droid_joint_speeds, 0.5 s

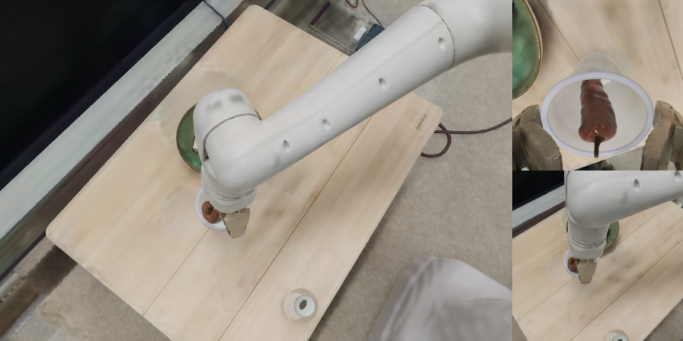R joints -1 51 67 72 -47 75 -179, 612 115 134, 8 15 -99, -85 52 0, 109. Camera 458 231 819, 19 -29 -94, -83 -56 0

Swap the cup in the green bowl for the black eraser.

[0.00, 0.06, -0.01, 0.02, -0.05, -0.06, 0.02, 0.41]
